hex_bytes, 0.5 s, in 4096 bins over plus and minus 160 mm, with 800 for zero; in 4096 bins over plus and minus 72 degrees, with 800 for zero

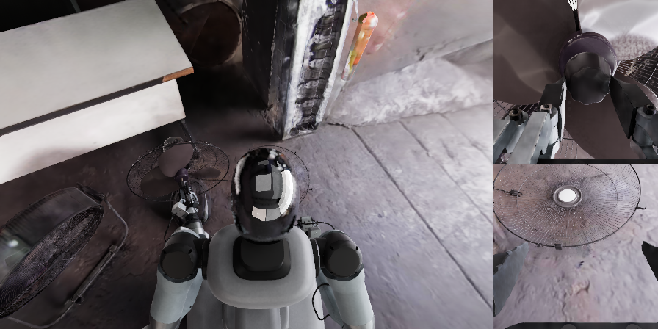R 243 1325 477, -14 60 78, 99 3 15, 92. L -268 1150 552, -31 6 95, 74 -62 28, 35. Camera 1591, 0 87 50, 100 0 0

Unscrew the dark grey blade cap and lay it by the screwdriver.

8008008008008008000006DB77B70D82D7C5801FFF
